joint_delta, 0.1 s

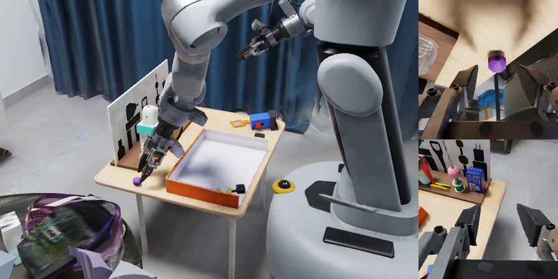R joints -101 37 25 108 41 -2 2, 387 -310 210, 80 25 -55, 30 -95 0, 46. L joints 5 -63 84 -72 42 23 51, 501 230 33, 40 30 -87, -60 80 0, 50. Camera -54 1102 756, 32 -80 -51, -93 -36 -1

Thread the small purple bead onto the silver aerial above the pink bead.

R500500500500500500500501 L506495498520497493491501
